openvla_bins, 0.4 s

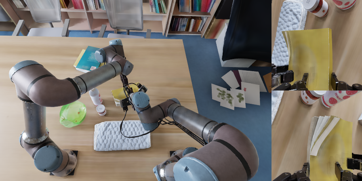R -34 55 1014, -19 4 98, -28 -96 -2, 56. L -69 -20 1060, 18 88 45, -29 -39 87, 47. Camera 1037, 2 -50 -86

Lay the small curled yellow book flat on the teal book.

118 117 134 127 127 124 159 116 117 135 129 125 123 135
